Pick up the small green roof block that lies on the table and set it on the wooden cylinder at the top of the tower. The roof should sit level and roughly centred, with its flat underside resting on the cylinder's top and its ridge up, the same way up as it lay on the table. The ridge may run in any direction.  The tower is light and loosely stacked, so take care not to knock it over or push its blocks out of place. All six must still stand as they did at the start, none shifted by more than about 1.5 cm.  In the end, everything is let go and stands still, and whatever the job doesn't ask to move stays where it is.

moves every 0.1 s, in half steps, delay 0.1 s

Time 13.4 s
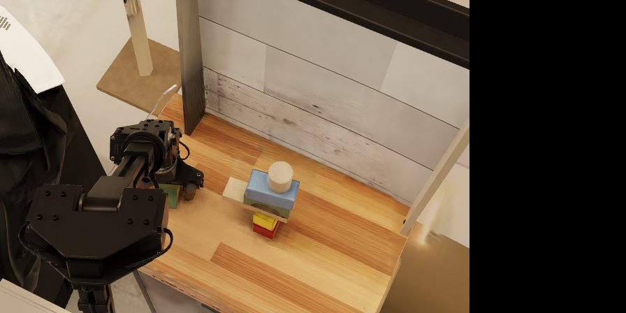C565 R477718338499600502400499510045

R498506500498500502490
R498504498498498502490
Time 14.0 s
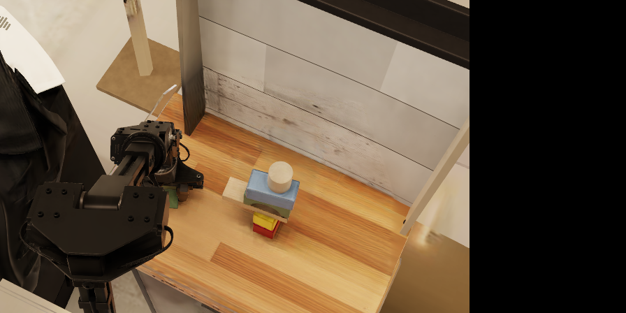C565 R477718338499600501400499510029

R500500500500500500495
R500500500500500500495
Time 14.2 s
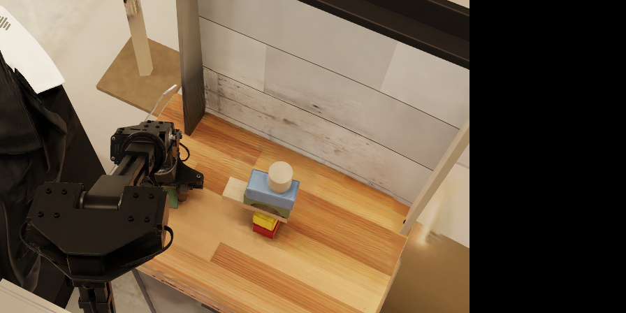C565 R477718338499600501400499510029

R500500502500500500505
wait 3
R508460502
R515416507
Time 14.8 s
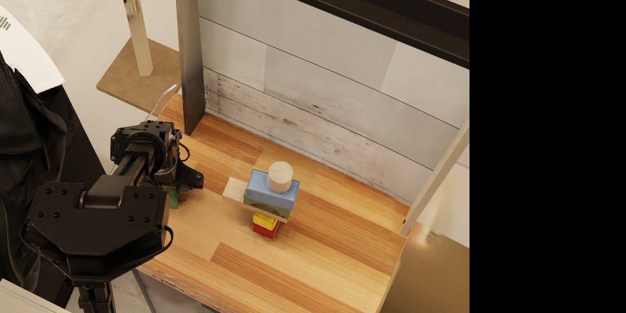C565 R477718337499600499400499510029

R524402505
R531394510511500498500
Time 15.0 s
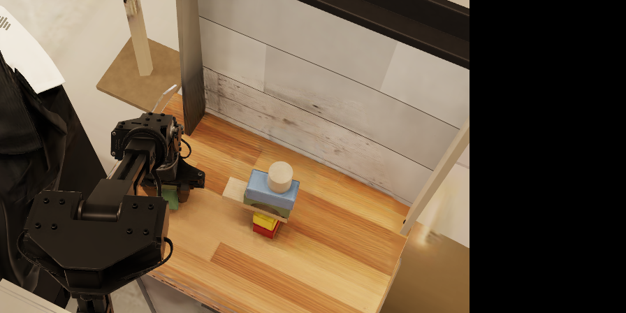C565 R478711336498600496400499510029

R539402499507500497500
R544404496506502499500
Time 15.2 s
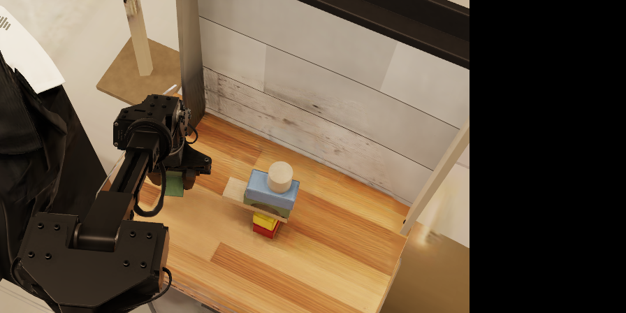C565 R480702336498600497400498510029

R550408493508502500500
R553410490507502497500
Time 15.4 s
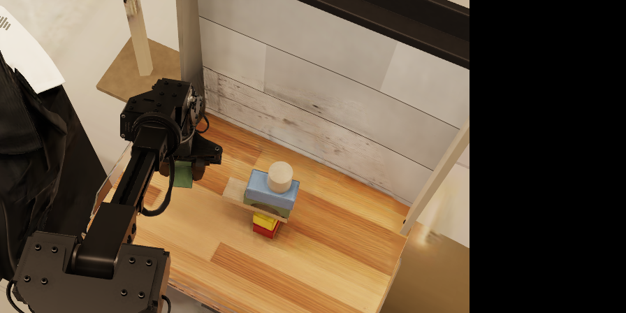C565 R484694336497600497400498509029

R557412489507504497500
R560416487505502497500
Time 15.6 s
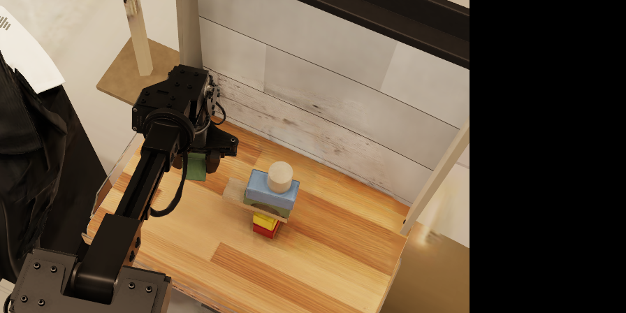C565 R489686335497600498400497509029

R566420484505504497500
R569426483505504497500
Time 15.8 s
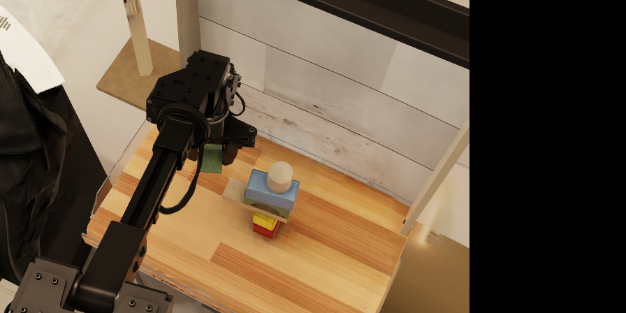C565 R494678334497600498400497508029

R575444480505504497500
R571464479503504496500
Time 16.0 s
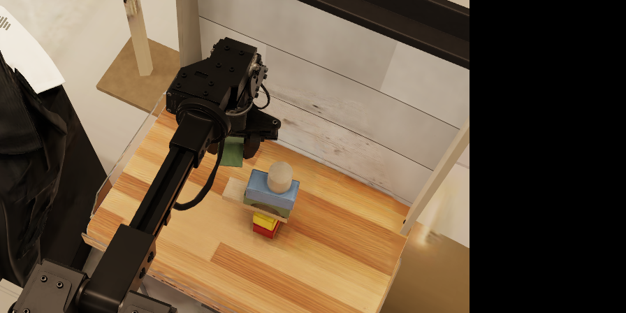C565 R500672333497600499400497508029

R556476482503504496500
R545496486
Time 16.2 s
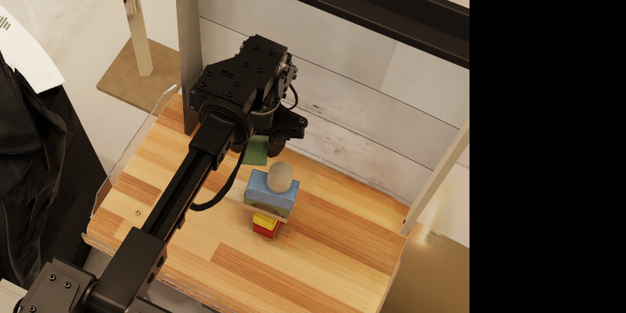C565 R506669331497600501400497509029

R541504490
R532506492
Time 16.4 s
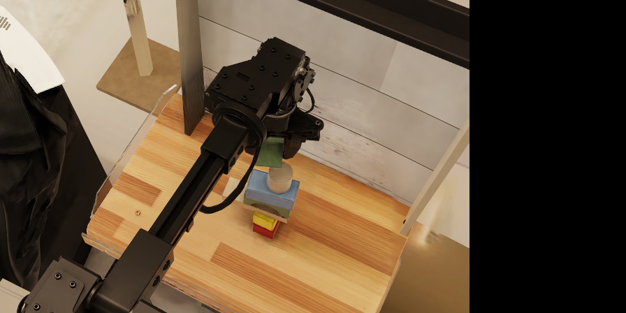C565 R510668330498600502400498509029

R516512493
R509514494
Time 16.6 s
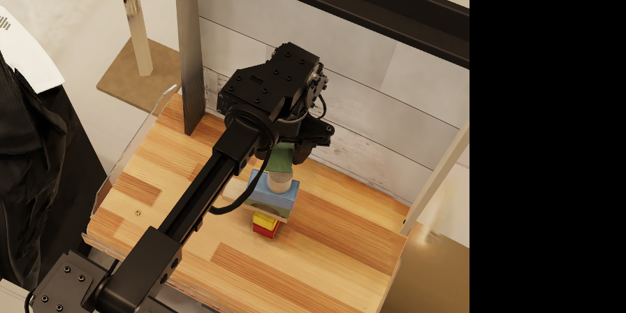C565 R512669329497600501400497509029

R505516495
R503516494
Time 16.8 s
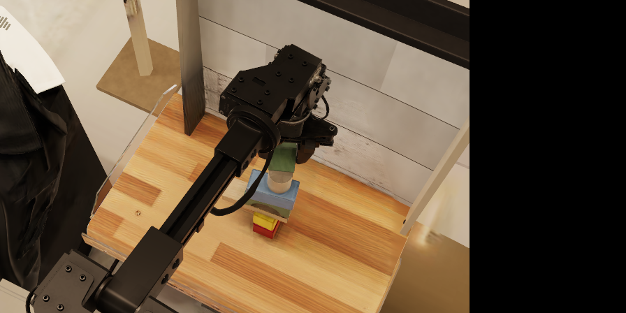C565 R513670329498600502400498510029

R503514494
R503512494
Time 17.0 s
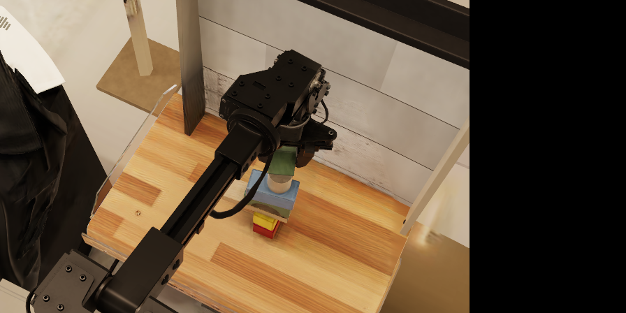C565 R513672329498600502400498510029

R503516494
R503510496
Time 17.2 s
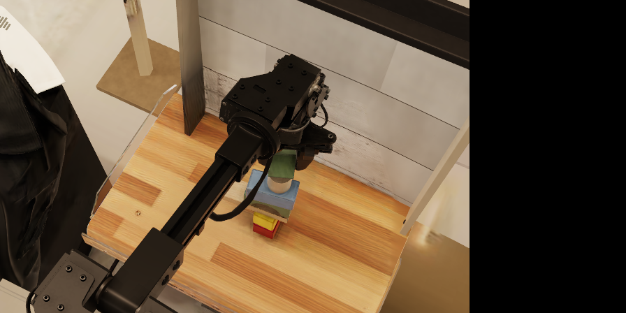C565 R513673329498600502400498510029

R503504496
R503502496
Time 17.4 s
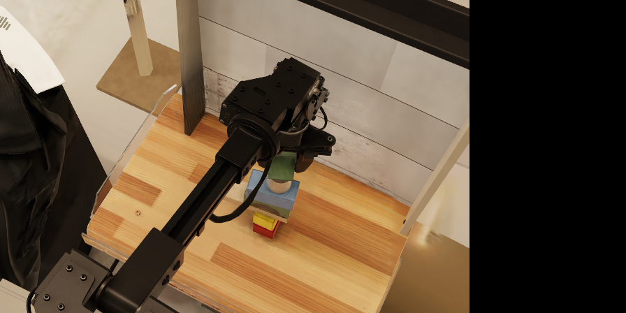C565 R513674329498600502401498510029

R505500497
R503502496
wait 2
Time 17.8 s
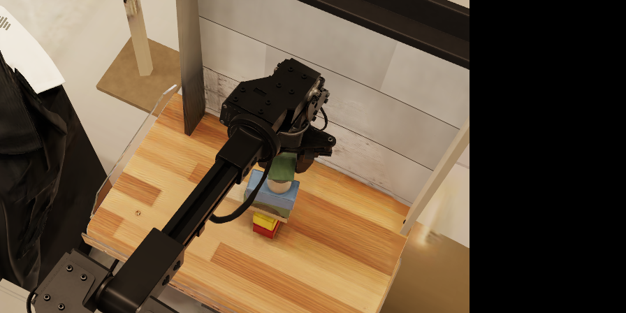C565 R513674329498600502400498510029

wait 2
R502504498
R502512500
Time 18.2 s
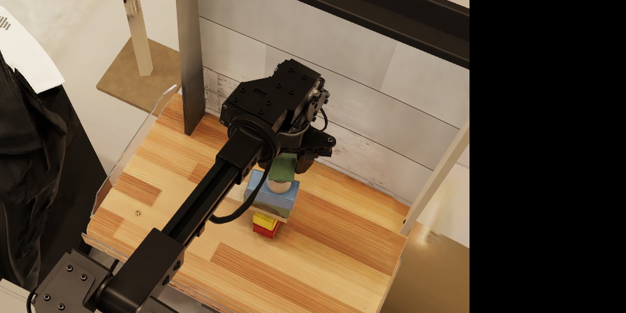C565 R513674329498600502400498510029

R500514500
R500510500
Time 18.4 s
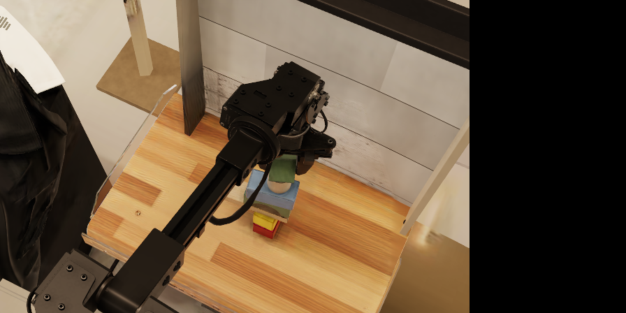C565 R513675329499600502400499510029

R500512498
R500514500
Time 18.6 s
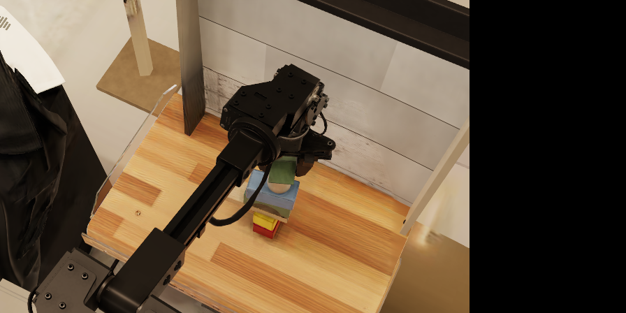C565 R513676329499600502400499510029

R500510498
R500504500
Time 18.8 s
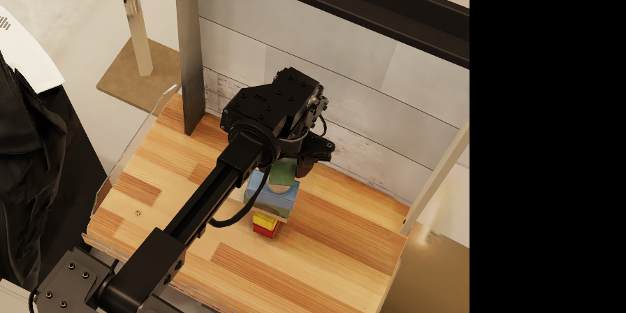C565 R513677329499600502400499510029

hold
hold
R500502498498500500514
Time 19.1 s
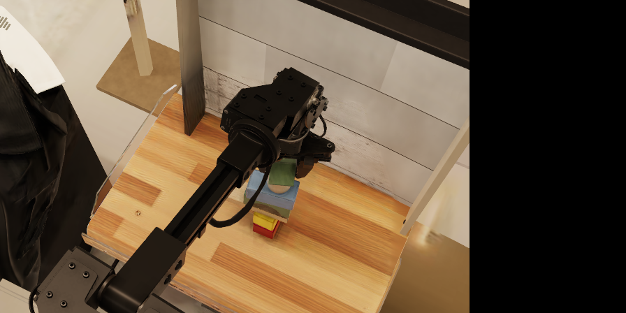C565 R513678329499600502400499510029

R500502500498502500509
hold
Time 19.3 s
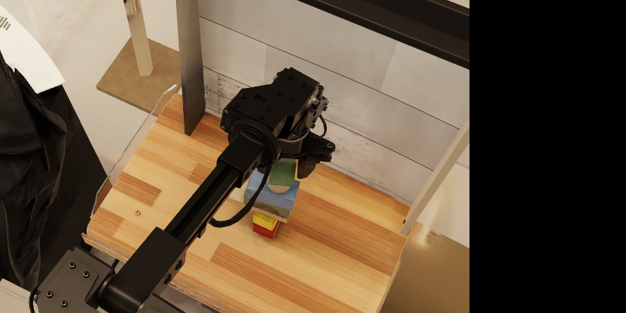C565 R513678329499600502400499510036

hold
hold
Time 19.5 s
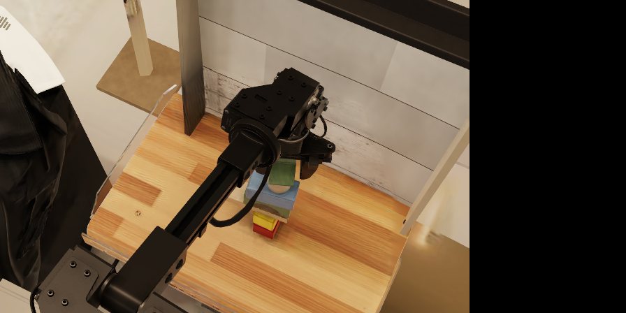C565 R513678329499600502400499510038

hold
R500486500500500500514
R500472500500500500514
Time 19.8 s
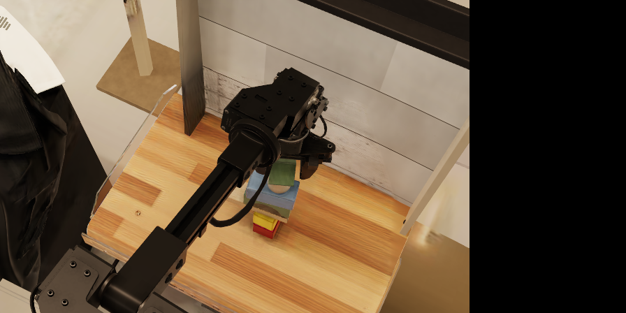C565 R513678329499600502400499510041

R500440502500500500508
R502410502
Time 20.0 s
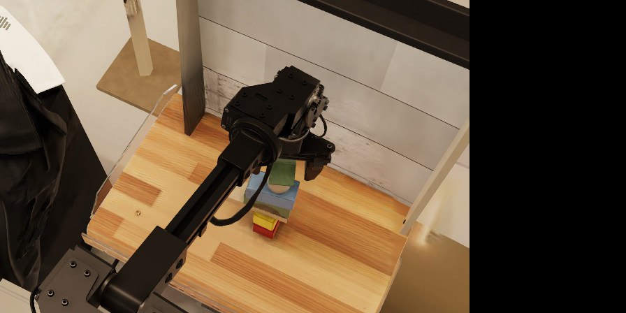C565 R513676328498600499400498509051

R503438505
R504474503505500497500
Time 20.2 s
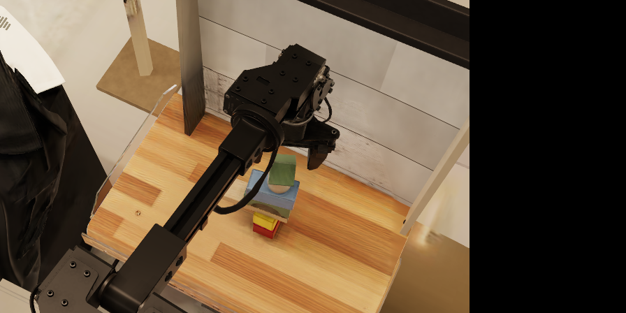C565 R513669328497600499400497509051

R498490500
R500492500
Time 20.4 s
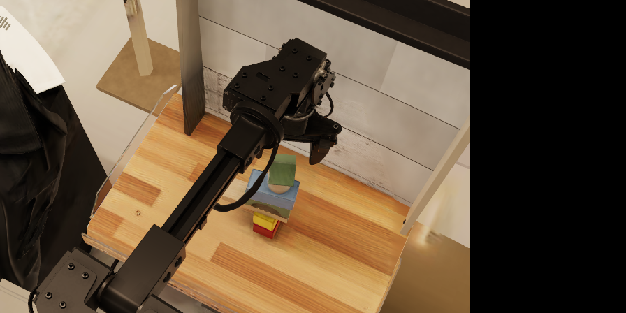C565 R513668329498600500400498509051

R500492500
R500490500
R500494500
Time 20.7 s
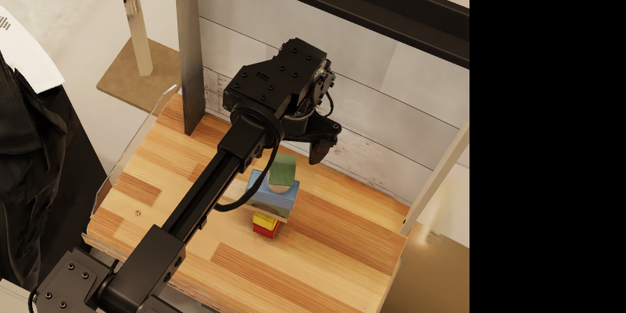C565 R513667329498600500400498509051

R500496500
hold
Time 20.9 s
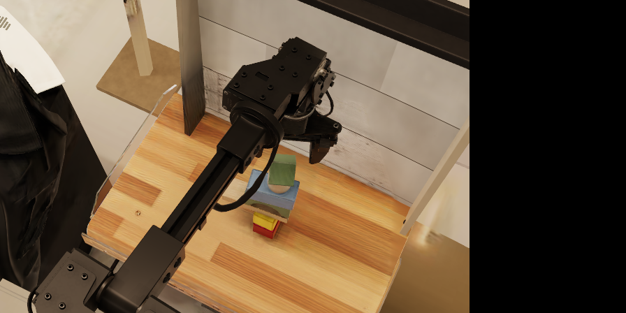C565 R513667329498600500400498509051

hold
hold
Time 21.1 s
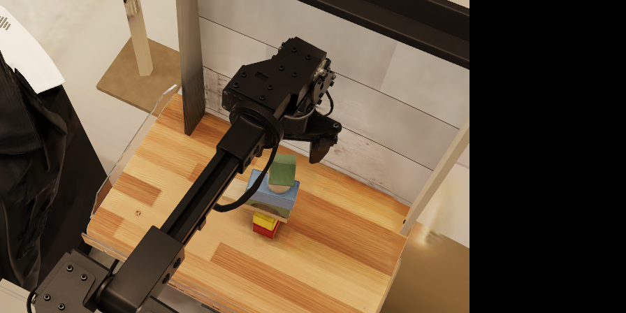C565 R513667329498600500400498509051

hold
hold
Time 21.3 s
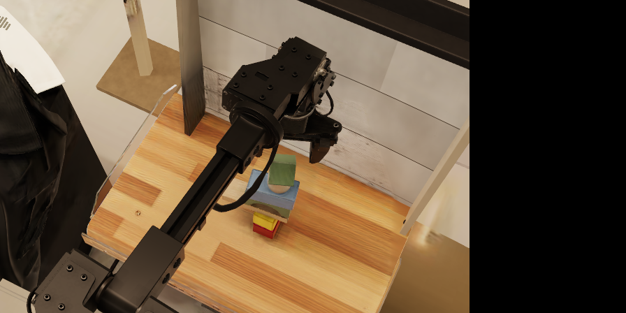C565 R513667329498600500400498509051

hold
hold
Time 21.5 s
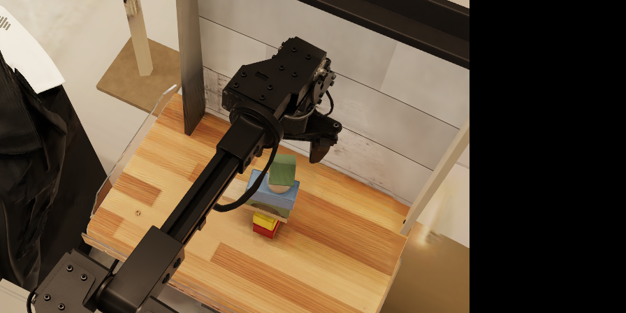C565 R513667329498600500400498509051

hold
hold
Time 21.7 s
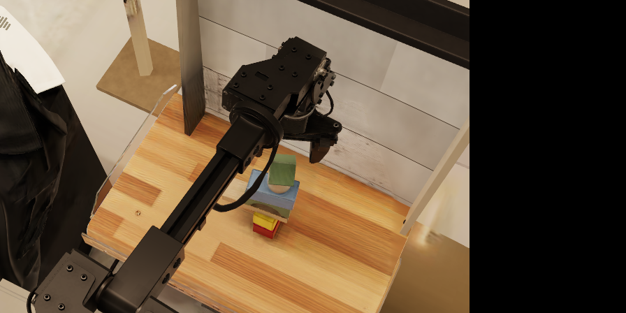C565 R513667329498600500400498509051

hold
hold
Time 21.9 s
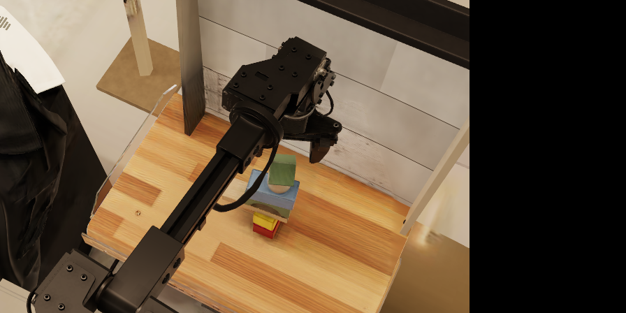C565 R513667329498600500400498509051

hold
hold
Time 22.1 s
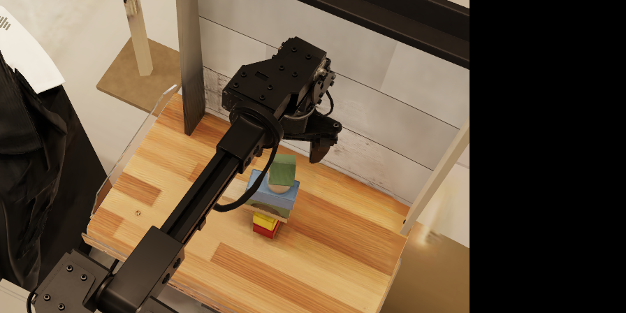C565 R513667329498600500400498509051

done
